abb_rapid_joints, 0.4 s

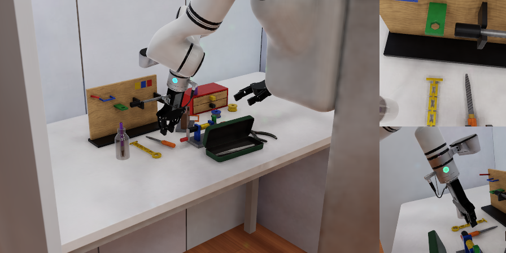R joints 21 102 -101 -35 -61 -82 62, 302 -92 113, 15 93 -33, 97 -21 -14, 66. L joints -37 -119 112 84 165 88 -236, 375 132 53, 29 4 -96, 12 -99 0, 20. Camera -631 852 578, 72 -57 -39, -62 -78 0
T_ROB_R: MoveAbsJ [20.6,101.7,-100.6,-35.0,-61.5,-82.1,61.8], vmax, fine, tool0;
T_ROB_R: g_MoveTo 65.6;
T_ROB_L: MoveAbsJ [-36.7,-118.8,111.8,83.7,164.8,88.1,-235.9], vmax, fine, tool0;
T_ROB_L: g_MoveTo 19.5;

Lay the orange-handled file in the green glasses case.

T_ROB_L: MoveAbsJ [-42.8,-117.8,112.5,66.2,160.8,75.1,-235.2], vmax, fine, tool0;
T_ROB_L: g_MoveTo 20.1;
